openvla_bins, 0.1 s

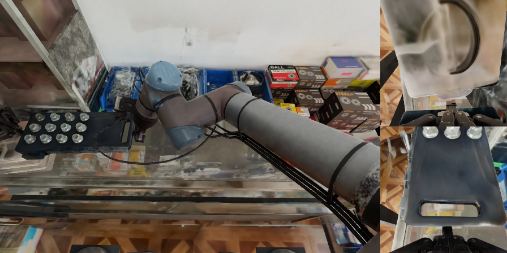R -184 24 663, -42 44 79, -1 -88 48, 0. L -568 25 655, 39 41 82, -2 -89 46, 0. Camera 759, 1 -54 -84

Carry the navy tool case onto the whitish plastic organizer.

123 128 128 128 128 128 1 123 128 128 128 128 128 0
